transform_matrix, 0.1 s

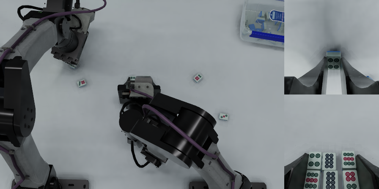R 313 2 18, 99 0 -10, 0 -100 0, 58. L 372 198 19, 24 -9 -97, -36 -93 0, 16. Camera -10 -15 860, 32 1 -95, 2 -100 -1
right matrix: 0.104 0.000 0.995 0.313 -0.003 -1.000 0.000 0.002 0.995 -0.003 -0.104 0.018; gripper: 0.058
left matrix: 0.903 -0.359 0.237 0.372 -0.347 -0.933 -0.090 0.198 0.254 -0.001 -0.967 0.019; gripper: 0.016

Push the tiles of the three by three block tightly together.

right matrix: 0.095 0.000 0.995 0.314 -0.011 -1.000 0.001 0.003 0.995 -0.011 -0.095 0.021; gripper: 0.051
left gripper: 0.009
